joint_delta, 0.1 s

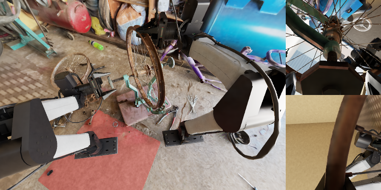R joints 4 84 72 14 -82 94, 326 -37 592, 6 100 0, -2 1 -100, 15. L joints 13 79 24 36 87 -109, 270 118 390, 27 -96 -1, 58 15 80, 85. Camera -60 -3 790, 51 -6 -86, -12 -99 0

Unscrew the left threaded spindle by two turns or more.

R500500500500500500485 L497507496517481690501
